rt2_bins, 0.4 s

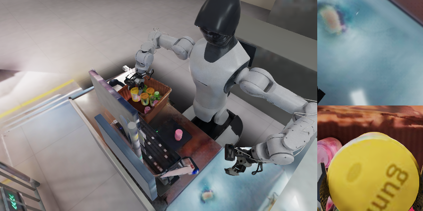R 372 -335 221, 48 8 -87, 16 -99 0, 71. L 369 372 252, 33 -47 -82, -82 -58 0, 91. Camera 838 386 1092, -44 -46 -77, -72 69 -1

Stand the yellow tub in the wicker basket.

0 128 127 105 128 126 128 192 128 128 128 128 128 128 61
